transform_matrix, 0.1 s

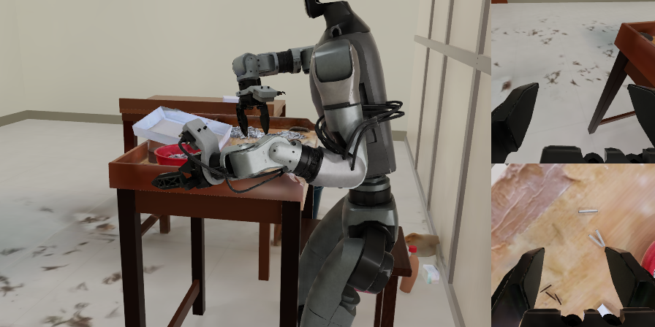R 214 -179 92, -23 25 -94, 70 72 2, 55. L 287 214 84, 92 -24 -30, -24 -97 4, 82. Camera -68 1071 367, 23 -93 -27, -97 -24 1
right matrix: -0.682 0.695 -0.229 0.214 0.650 0.719 0.247 -0.179 0.336 0.020 -0.942 0.092; gripper: 0.055
left matrix: 0.300 -0.242 0.923 0.287 -0.033 -0.969 -0.244 0.214 0.953 0.042 -0.299 0.084; gripper: 0.082

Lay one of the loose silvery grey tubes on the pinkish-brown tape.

right matrix: -0.875 0.416 -0.249 0.207 0.400 0.909 0.114 -0.170 0.274 0.000 -0.962 0.076; gripper: 0.042
